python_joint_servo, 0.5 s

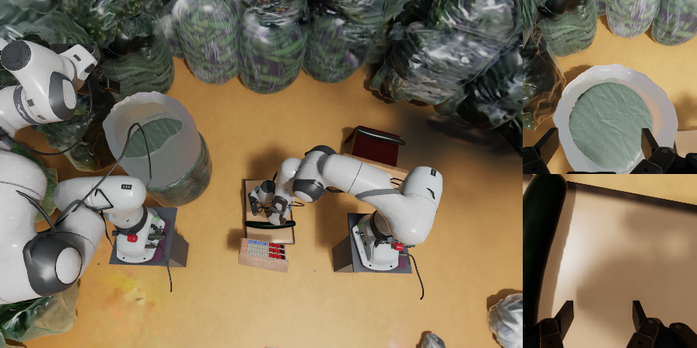R joints 64 93 0 -87 -2 179 -40, 215 -42 100, 0 -1 -100, 97 25 0, 67. L joints 5 -63 7 -161 1 127 7, 354 532 907, 50 -1 -87, 1 -100 2, 88. Camera -299 -1 1665, 43 0 -90, 3 -100 2
right.servo_j([1.111, 1.619, -0.002, -1.513, -0.040, 3.123, -0.693])
right.gripper.move(0.067)
left.servo_j([0.082, -1.102, 0.117, -2.802, 0.018, 2.208, 0.127])
left.gripper.move(0.088)

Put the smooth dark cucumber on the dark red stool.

right.servo_j([1.023, 1.421, 0.108, -1.805, 0.008, 3.143, -0.662])
right.gripper.move(0.066)
